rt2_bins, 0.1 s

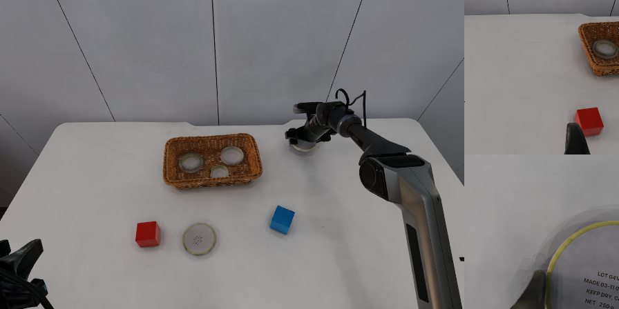R 602 -263 36, 41 3 -91, 6 -100 0, 83. L 140 300 342, 83 -4 -56, -4 -100 2, 36. Camera 5 16 688, 64 -3 -77, -5 -100 0

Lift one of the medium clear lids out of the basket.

0 123 132 139 128 128 133 70 143 125 137 127 133 126 203
